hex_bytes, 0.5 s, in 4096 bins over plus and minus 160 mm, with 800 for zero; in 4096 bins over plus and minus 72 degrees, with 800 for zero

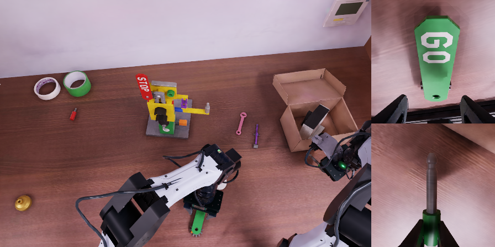R 416 859 292, -10 98 15, 82 0 57, 13. L 23 869 158, -12 92 -37, 96 1 -29, 46. Camera 919, -2 88 47, 100 2 0

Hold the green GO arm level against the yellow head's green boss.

800800800800800800FFF8007FF8C080080080083E
